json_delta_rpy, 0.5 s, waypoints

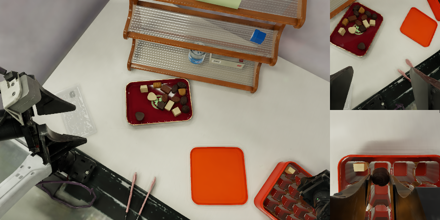R 339 -401 85, 70 -11 -70, -17 -99 -1, 26. L 135 213 319, 70 -56 -44, -51 -83 24, 86. Camera 150 -2 761, 23 14 -96, 51 -86 0

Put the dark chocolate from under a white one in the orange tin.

{"right": {"position": {"x": 4.1, "y": 1.9, "z": -10.9}, "rotation": {"roll": -0.3, "pitch": -0.8, "yaw": 0.0}, "grip": 0.23}, "left": {"position": {"x": -0.4, "y": -0.6, "z": -0.1}, "rotation": {"roll": 0.2, "pitch": 0.1, "yaw": 0.3}}}
